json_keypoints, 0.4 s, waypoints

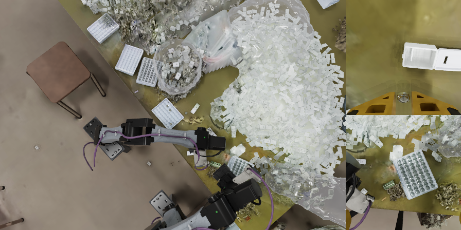R 276 -272 321, 51 1 -86, 1 -100 -1, 93. L 294 -92 30, 3 -2 -100, -82 57 -3, 9. Camera 136 -95 1357, 13 14 -98, 73 -69 0
{"right": {"points": [215.0, -273.9, 424.0, 275.8, -216.0, 321.3, 276.7, -329.0, 320.3]}, "left": {"points": [291.1, -89.9, 150.3, 282.1, -84.0, 29.9, 306.4, -100.7, 30.9]}}

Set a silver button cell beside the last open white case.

{"right": {"points": [214.9, -273.8, 424.0, 275.7, -215.9, 321.3, 276.5, -328.9, 320.3]}, "left": {"points": [290.2, -89.1, 130.7, 281.2, -81.3, 10.6, 301.5, -95.3, 10.7]}}
